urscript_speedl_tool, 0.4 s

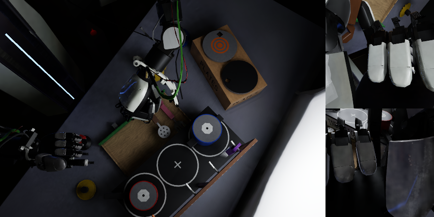R -204 619 52, 53 -43 -73, -75 -64 -17, 31, tips 45 99 69, 47 43 74, 22 74 7, 36 73 -8, 46 74 -26. L -39 761 211, -8 99 9, -75 0 -67, 14, tips 47 -88 63, 46 -47 67, 24 -71 8, 36 -69 -6, 50 -67 -21. Camera 833, 0 96 28, 100 0 0

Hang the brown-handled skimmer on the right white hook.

speedl(in_tool([0.000, 0.000, 0.000, 0.00, 0.00, 0.00]), a=5) # right
rq_move(179) # right
set_thumb([0.000, 0.000, 0.000]) # right
set_index([0.000, 0.000, 0.000]) # right
set_middle([0.000, 0.000, 0.000]) # right
set_ring([0.000, 0.000, 0.000]) # right
set_little([0.000, 0.000, 0.000]) # right
speedl(in_tool([-0.021, 0.062, -0.096, -0.11, -0.24, 0.17]), a=5) # left
rq_move(255) # left
set_thumb([0.000, 0.000, 0.000]) # left
set_index([0.000, 0.000, 0.000]) # left
set_middle([0.000, 0.000, 0.000]) # left
set_ring([0.000, 0.000, 0.000]) # left
set_little([0.000, 0.000, 0.000]) # left
